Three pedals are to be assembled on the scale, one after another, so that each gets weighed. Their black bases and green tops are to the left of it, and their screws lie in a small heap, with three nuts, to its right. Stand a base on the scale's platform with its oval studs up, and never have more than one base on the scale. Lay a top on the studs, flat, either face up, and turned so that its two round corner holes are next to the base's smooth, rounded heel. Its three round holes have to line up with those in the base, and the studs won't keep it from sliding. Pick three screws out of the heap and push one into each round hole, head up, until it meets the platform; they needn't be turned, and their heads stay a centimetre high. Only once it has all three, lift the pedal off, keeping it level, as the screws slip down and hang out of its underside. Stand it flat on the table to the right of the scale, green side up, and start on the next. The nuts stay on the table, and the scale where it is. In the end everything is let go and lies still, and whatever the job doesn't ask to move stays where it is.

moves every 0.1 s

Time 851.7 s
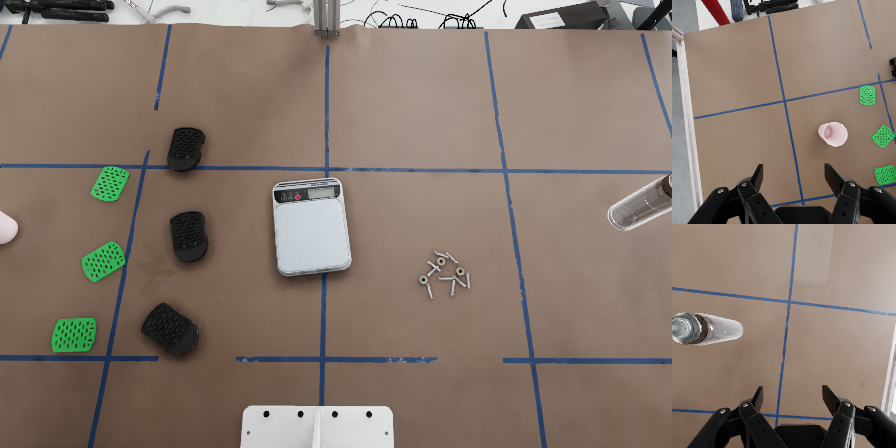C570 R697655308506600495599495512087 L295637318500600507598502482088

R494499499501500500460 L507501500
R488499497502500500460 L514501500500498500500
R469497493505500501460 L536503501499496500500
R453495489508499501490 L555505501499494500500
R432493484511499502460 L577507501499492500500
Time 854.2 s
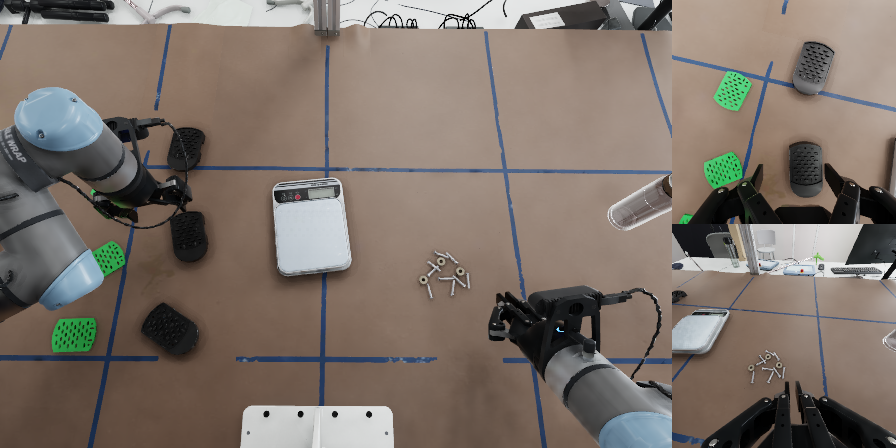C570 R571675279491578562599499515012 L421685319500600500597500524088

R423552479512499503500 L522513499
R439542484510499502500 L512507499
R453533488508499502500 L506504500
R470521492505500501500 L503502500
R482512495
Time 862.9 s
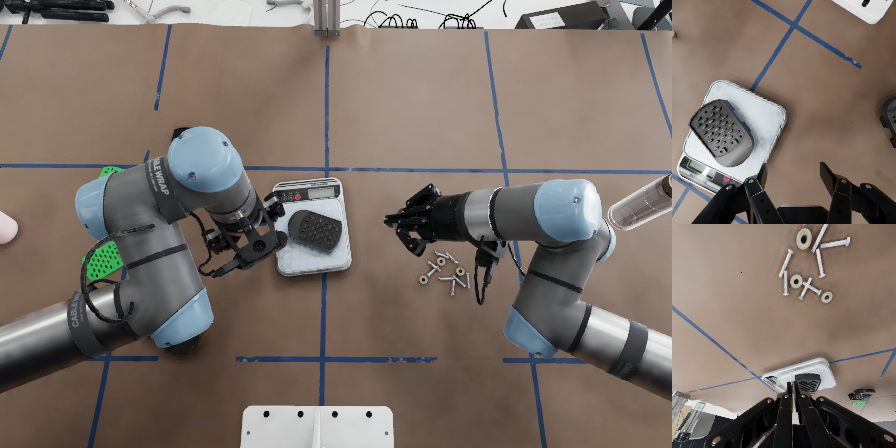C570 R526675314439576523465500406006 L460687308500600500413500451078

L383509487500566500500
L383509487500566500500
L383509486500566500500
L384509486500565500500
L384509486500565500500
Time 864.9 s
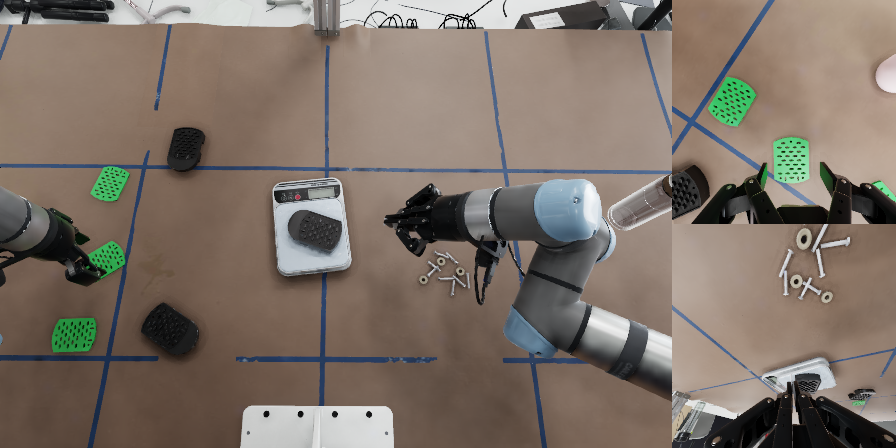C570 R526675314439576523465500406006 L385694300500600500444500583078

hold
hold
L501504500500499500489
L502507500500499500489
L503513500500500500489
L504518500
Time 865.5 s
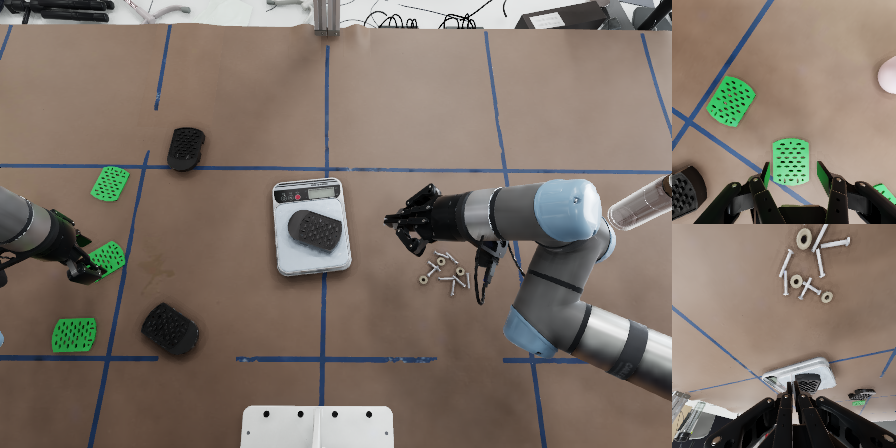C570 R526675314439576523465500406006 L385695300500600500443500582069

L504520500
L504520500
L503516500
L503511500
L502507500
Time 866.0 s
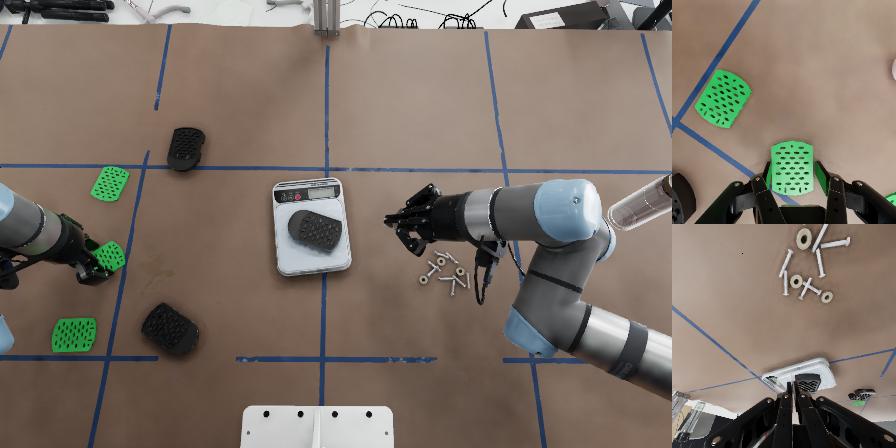C570 R526675314439576523465500406006 L385700300500600500444500583067

L502504500
L502502500
L502501500
hold
hold
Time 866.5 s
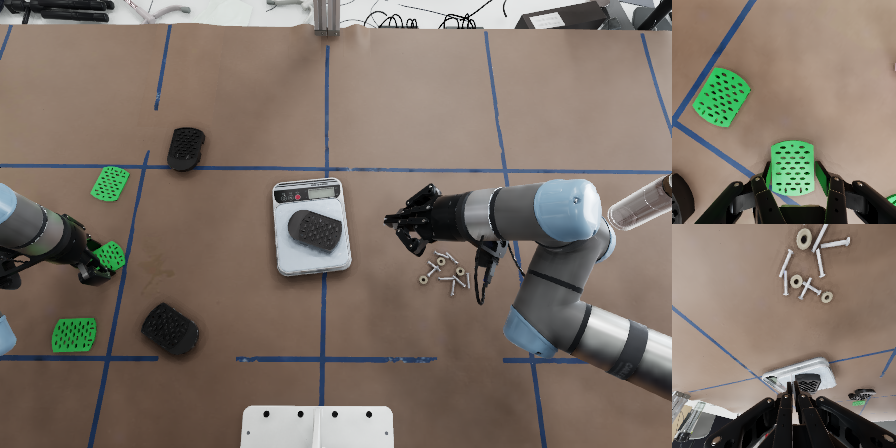C570 R526675314439576523465500406006 L386701300500600500444500583067

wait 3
L500499499
hold
L500498499
L500498499500500500494
L500498499500500500494
L500498499500500500486
L500498499500500500486
L499499499500500500490
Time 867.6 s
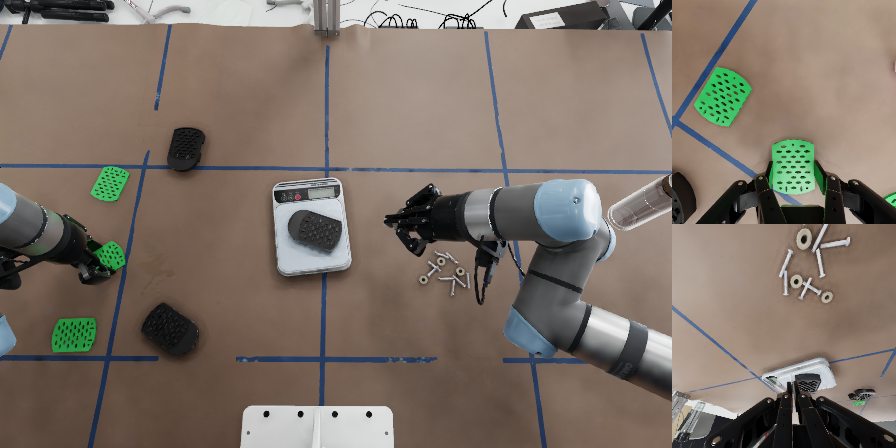C570 R526675314439576523465500406006 L386700300500600500444500583061

L499499499500500500492
L499495500500500500493
L500491500500500500493
L506482501500495500493
L512474503500491500490
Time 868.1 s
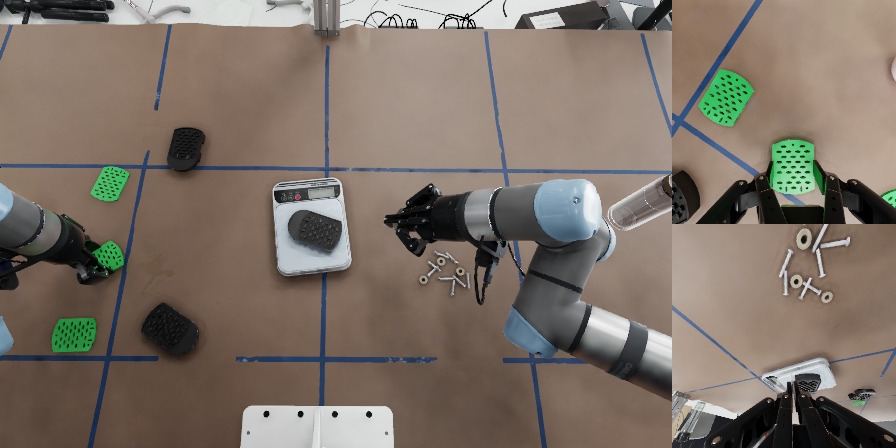C570 R526675314439576523465500406006 L386698300500600500443500582060

L531470506500477500490
L548468508500465500490
L572471512500450500490
L589475514500438500490
L601479515500429500490
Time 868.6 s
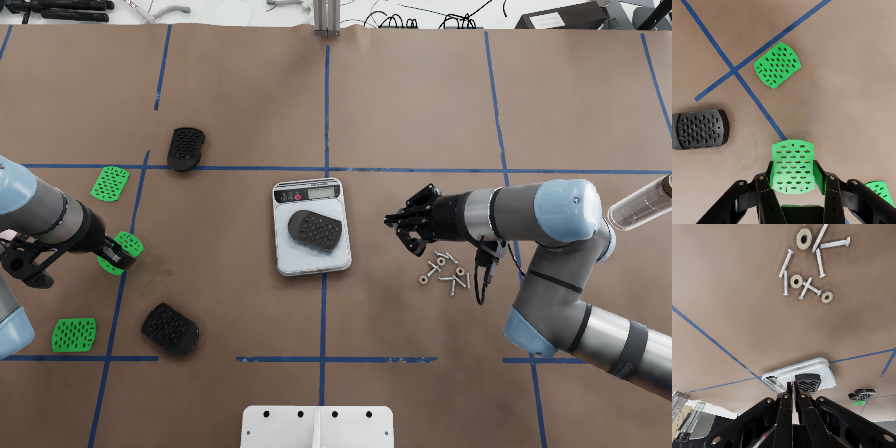C570 R526675314439576523465500406006 L402690302500600500415500553060

L608481516500424500490
L612482517500422500490
L613483517500421500490
L612486517500424500490
L611488516500428500490
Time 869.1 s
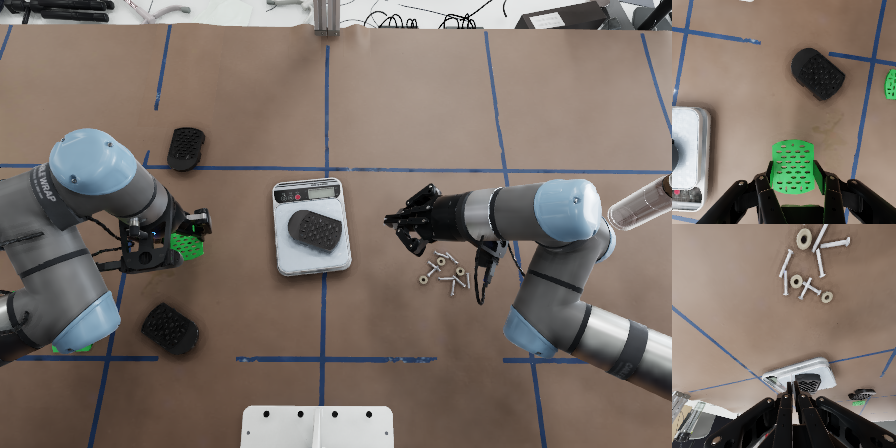C570 R526675314439576523465500406006 L435685307500600500403500475060

L608492516500436500490
L605496515500442500490
L603499515500447500490
L602501515500451500490
L595502514500456500490
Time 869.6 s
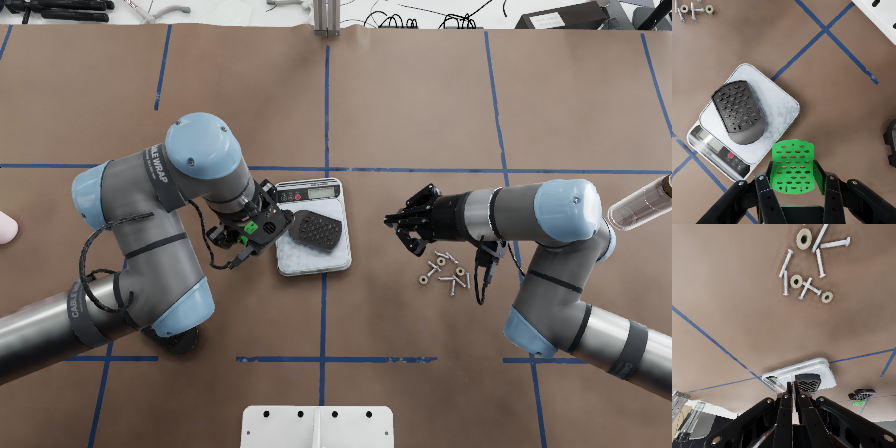C570 R526675314439576523465500406006 L466684312500600500435500424060

L589502513500460500490
L571502510500468500490
L555501507500475500490
L536501505500484500490
L522500503500490500490
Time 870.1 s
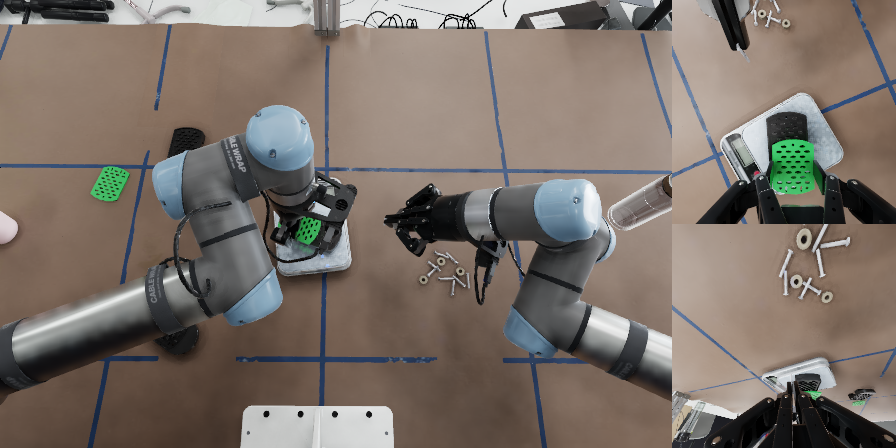C570 R526675314439576523465500406006 L485685315500600500461500408060

L513500502500495500490
L507499501
L505499500
L503499500
L502500500
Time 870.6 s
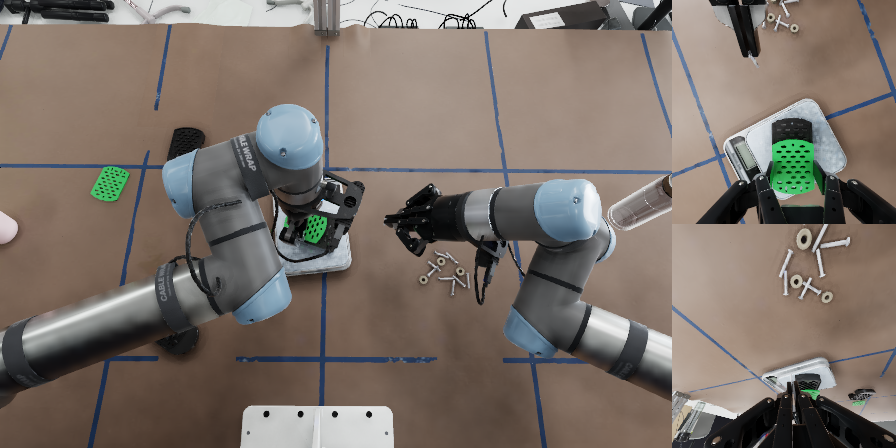C570 R526675314439576523465500406006 L488685315500600500465500406060

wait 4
L502500499
L504500499
L509501497
L514501495
L517502493
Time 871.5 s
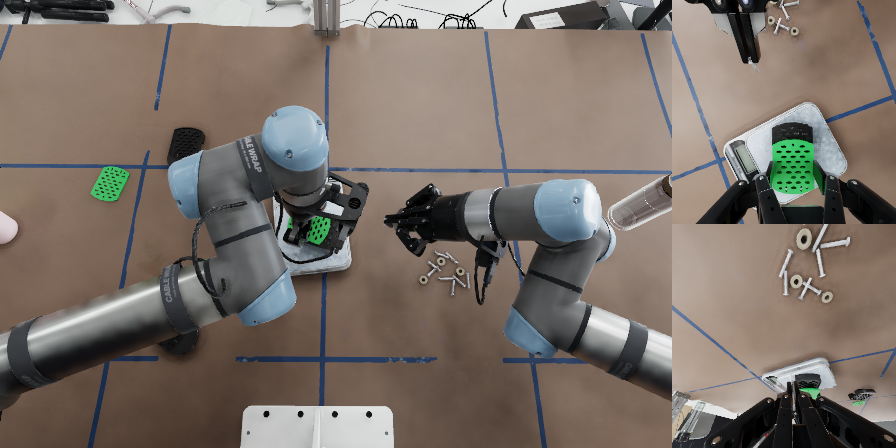C570 R526675314439576523465500406006 L490685315500600500465500406060

L520503493
L517505494
L514506495
L509506497
L505506498
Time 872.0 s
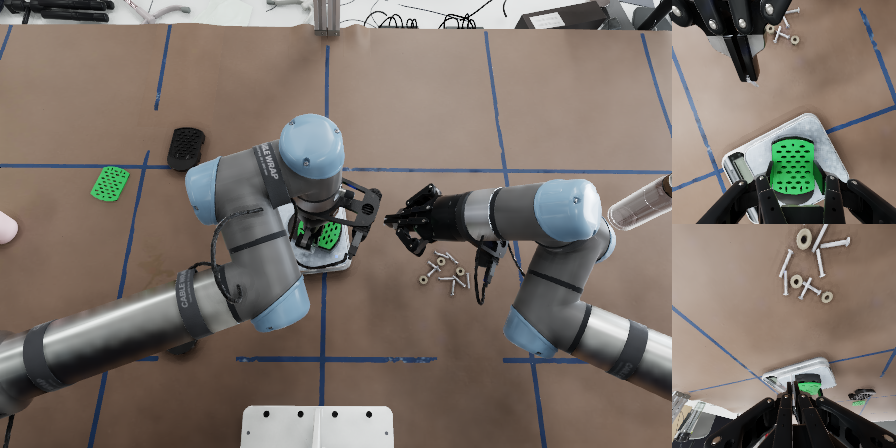C570 R526675314439576523465500406006 L495686313500600500465500406060

L502505499
L500504500
L500502500
L499502500
hold
hold
hold
hold
hold
L499500500
hold
hold
hold
L500500500
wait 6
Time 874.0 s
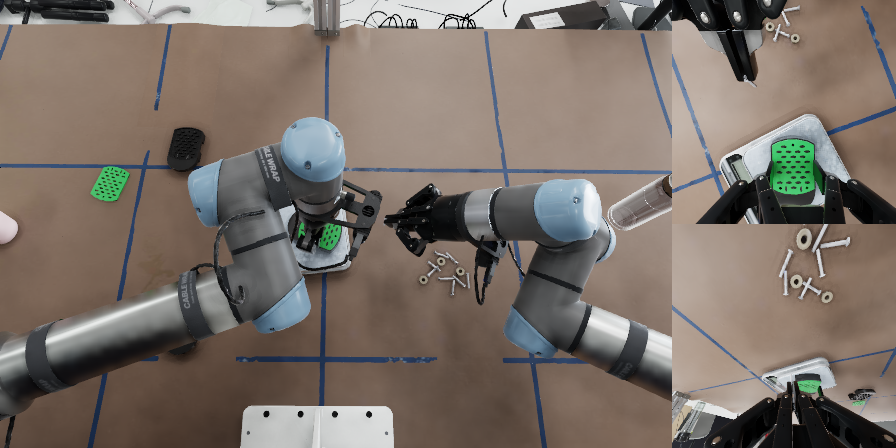C570 R526675314439576523465500406006 L495688312500600500465500406060

L501500500500499500514
L501500500500499500511
L500500500500499500511
L500500500500500500511
R493500501 L500498500500500500508
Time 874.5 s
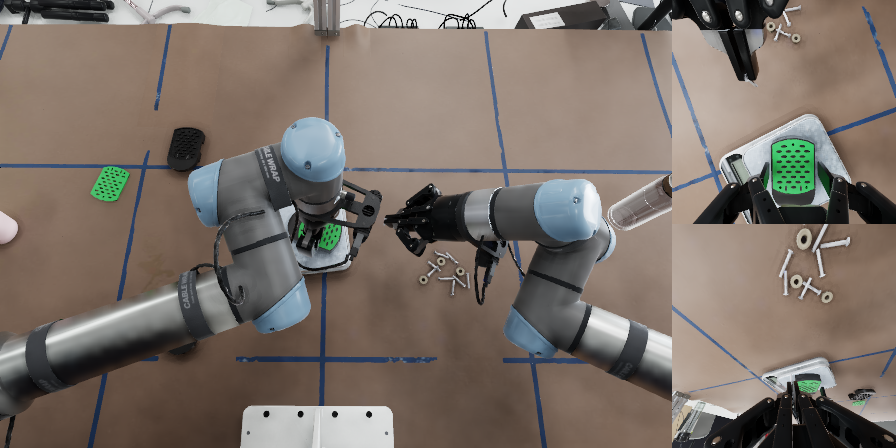C570 R526675314439576523465500406006 L495688312500600500466500406072

R485500502 L500495500
R463500505 L496491497500497499500
R444501508 L493486494500495497500
R423502511 L480487486499487494500
R409503514 L468489479498480492500
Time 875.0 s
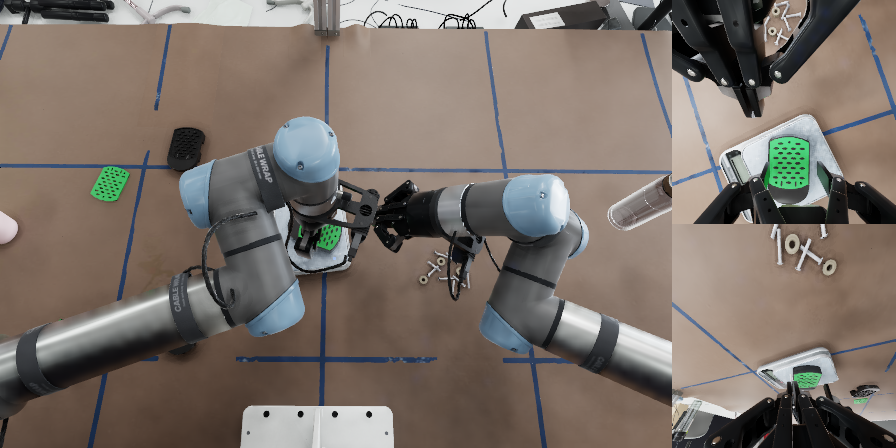C570 R514675316439576523465500406006 L494685311502600499470500405071

R413506513 L455494469498470488500
R422508511 L445499461498463486500
R444509508 L438503456499458484500
R463510505 L434506451500456482500
R479508503 L432507449502455482500
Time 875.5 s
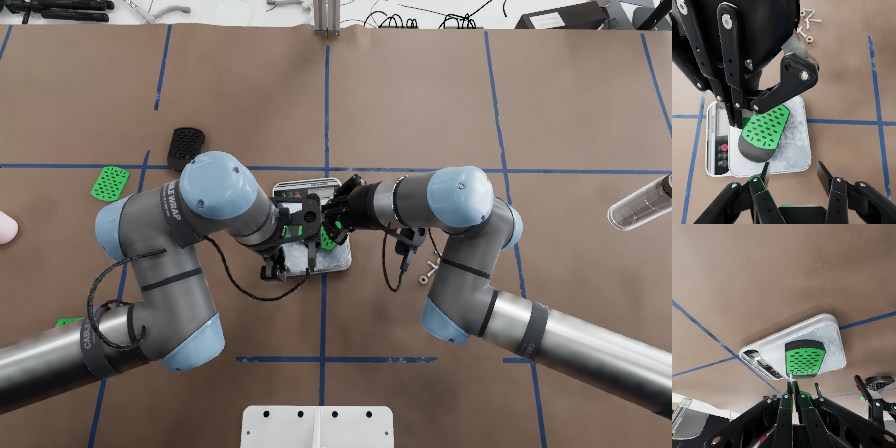C570 R493677319439576523465500406006 L477686299516599502508501400071

R489505501 L431507449504454482500
R494503500 L435506452505457483500
R497501500 L440505456506460485500
R498500500 L452503465505468488500
L463502474504475491500
